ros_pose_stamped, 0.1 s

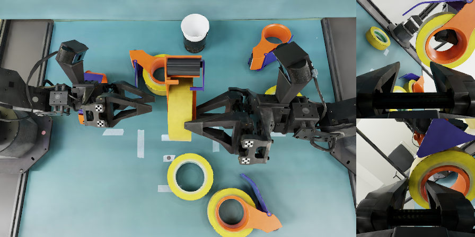R -31 -15 302, 1 100 0, 76 -1 -65, 26. L 30 81 217, 0 -100 -2, -63 -2 78, 50. Camera -135 -4 679, 28 4 -96, 1 -100 -4
right_pose: {position: {x: -0.0309, y: -0.0150, z: 0.3022}, orientation: {x: -0.642, y: -0.293, z: -0.300, w: 0.642}}
right_gripper: {position: 0.0256}
left_pose: {position: {x: 0.0302, y: 0.0812, z: 0.2170}, orientation: {x: 0.675, y: -0.238, z: 0.233, w: 0.659}}
left_gripper: {position: 0.0499}

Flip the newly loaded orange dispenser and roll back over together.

right_pose: {position: {x: -0.0343, y: -0.0131, z: 0.2922}, orientation: {x: -0.640, y: -0.297, z: -0.301, w: 0.641}}
right_gripper: {position: 0.0000}
left_pose: {position: {x: 0.0264, y: 0.0718, z: 0.2208}, orientation: {x: 0.668, y: -0.242, z: 0.234, w: 0.664}}
left_gripper: {position: 0.0496}
